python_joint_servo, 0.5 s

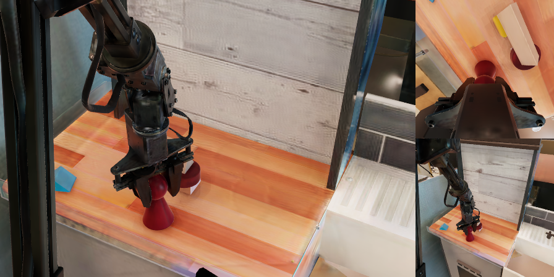R joints 21 22 28 2 38 -43, 276 109 54, 1 0 -100, 89 -46 1, 30. Camera -124 -192 530, 67 39 -63, 50 -87 0
arm.servo_j([0.371, 0.379, 0.496, 0.035, 0.666, -0.752])
arm.gripper.move(0.030)

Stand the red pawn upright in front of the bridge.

arm.servo_j([0.368, 0.383, 0.498, 0.038, 0.662, -0.754])
arm.gripper.move(0.056)
